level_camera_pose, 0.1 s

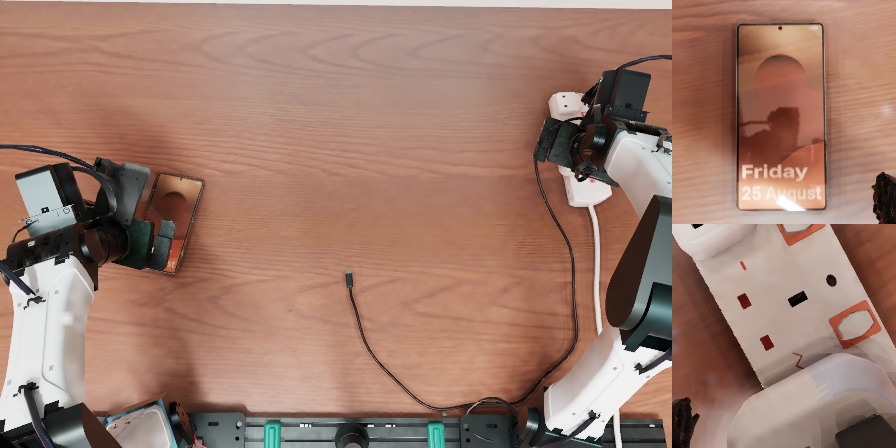R 403 849 411, 16 91 38, 93 -1 -36, 95. L -277 787 263, 12 88 47, 97 0 -25, 94. Camera 888, 1 95 32, 100 -1 0
R601712353516591538593499464095 L431697316512588547597500475094

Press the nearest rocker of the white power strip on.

R601705355516588544593500464096 L431697316512588547597500475095
